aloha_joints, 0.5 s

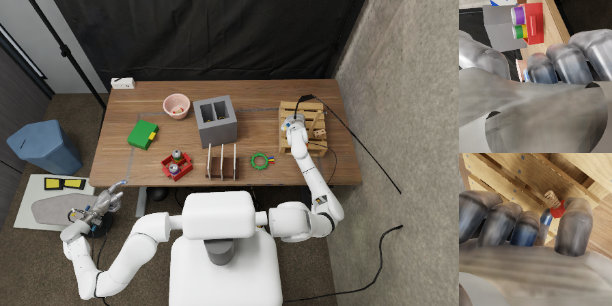R joints -51 -44 -10 -109 -66 -17 54, 582 -371 113, 0 -10 -99, -88 47 -5, 22, tips -46 -154 217, -49 -198 220, -19 -163 137, 2 -167 131, 22 -172 125. L joints 98 37 -33 -75 -46 -11 -62, 272 461 130, 23 -97 7, 75 13 -65, 91, tips -54 115 214, -58 225 215, -11 152 136, 10 155 132, 31 158 127. Camera -188 -30 1350, 46 -1 -89, -4 -100 -1
[1.713, 0.640, -0.574, -1.313, -0.803, -0.193, -1.075, 0.94, -0.054, 0.115, 0.214, -0.058, 0.225, 0.215, -0.011, 0.152, 0.136, 0.010, 0.155, 0.132, 0.031, 0.158, 0.127, -0.886, -0.775, -0.182, -1.910, -1.144, -0.301, 0.936, 0.23, -0.046, -0.154, 0.217, -0.049, -0.198, 0.220, -0.019, -0.163, 0.137, 0.002, -0.167, 0.131, 0.022, -0.172, 0.125]

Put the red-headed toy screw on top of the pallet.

[1.713, 0.640, -0.574, -1.313, -0.803, -0.193, -1.075, 0.95, -0.054, 0.116, 0.214, -0.058, 0.225, 0.215, -0.011, 0.152, 0.136, 0.010, 0.155, 0.132, 0.031, 0.158, 0.127, -0.886, -0.772, -0.190, -1.899, -1.147, -0.299, 0.935, 0.42, -0.050, -0.146, 0.219, -0.051, -0.202, 0.220, -0.019, -0.163, 0.137, 0.001, -0.167, 0.131, 0.022, -0.172, 0.125]
